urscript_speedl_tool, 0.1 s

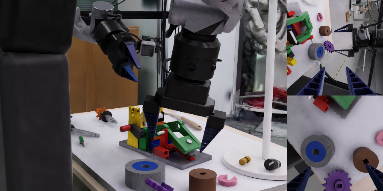R 72 280 848, -14 95 29, 97 19 -15, 102. L -16 168 1079, 45 42 -79, 15 -91 -39, 39. Camera 385, 0 21 98, 100 0 0

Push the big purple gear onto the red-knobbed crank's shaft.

speedl(in_tool([-0.034, -0.002, -0.017, -0.01, 0.00, 0.17]), a=5) # right
rq_move(2) # right
speedl(in_tool([0.062, 0.003, 0.007, 0.00, -0.11, 0.08]), a=5) # left
rq_move(155) # left
